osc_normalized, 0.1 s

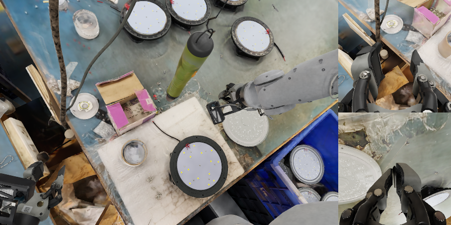R 379 -272 66, 29 -8 -95, 95 -6 29, 5. L 442 302 159, 65 -64 -40, -70 -71 0, 39. Camera 329 166 748, 14 -31 -94, -53 -82 19

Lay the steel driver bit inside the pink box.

[-0.001, 0.031, 0.012, 0.019, -0.022, -0.020, 1.00, 0.000, 0.000, 0.000, 0.000, 0.000, 0.000, 0.36]
